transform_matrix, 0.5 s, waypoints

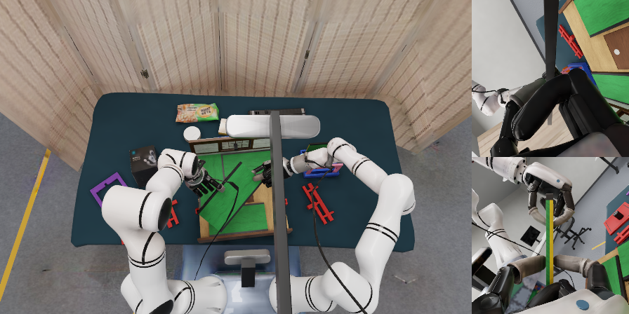R 360 -34 251, -49 87 6, 47 32 -82, 7, tips 14 97 111, 5 111 147, -8 77 94, -25 82 77, -43 75 77. L 318 67 266, -9 -91 -41, 47 32 -82, 7, tips 15 98 109, 43 107 137, 34 76 79, 51 74 70, 61 80 51. Camera 15 45 1238, 40 -2 -92, -3 -100 1
right matrix: 0.735 0.466 -0.493 0.360 0.377 0.324 0.868 -0.034 0.564 -0.824 0.062 0.251; gripper: 0.007; thumb: 0.014 0.097 0.111; index: 0.005 0.111 0.147; middle: -0.008 0.077 0.094; ring: -0.025 0.082 0.077; little: -0.043 0.075 0.077
left matrix: -0.879 0.469 -0.087 0.318 0.263 0.324 -0.909 0.067 -0.398 -0.822 -0.408 0.266; gripper: 0.007; thumb: 0.015 0.098 0.109; index: 0.043 0.107 0.137; middle: 0.034 0.076 0.079; ring: 0.051 0.074 0.070; little: 0.061 0.080 0.051

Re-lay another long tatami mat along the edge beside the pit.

right matrix: 0.735 0.465 -0.493 0.361 0.377 0.324 0.868 -0.035 0.563 -0.824 0.063 0.250; gripper: 0.029; thumb: 0.014 0.096 0.116; index: 0.004 0.118 0.149
left matrix: -0.879 0.469 -0.087 0.319 0.263 0.324 -0.909 0.067 -0.398 -0.822 -0.408 0.266; gripper: 0.000
